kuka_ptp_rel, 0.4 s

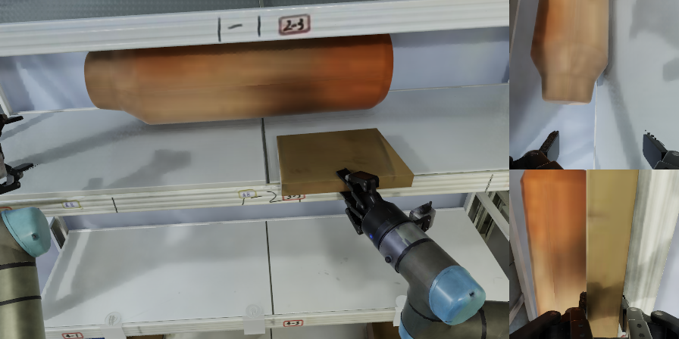R joints 81 -129 115 -165 -60 -90, 383 -143 498, 94 35 -2, -1 -1 -100, 33. L joints 105 -109 74 -125 -119 -86, 422 473 612, 92 -24 -32, -33 -3 -94, 87. Camera -250 29 1032, 79 0 -61, -3 -100 -5

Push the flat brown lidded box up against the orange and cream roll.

R: PTP_REL {A1 3.32, A2 -0.25, A3 -1.69, A4 4.34, A5 -5.23, A6 -0.59}
R: GRIP(65.5)
L: GRIP(87.3)
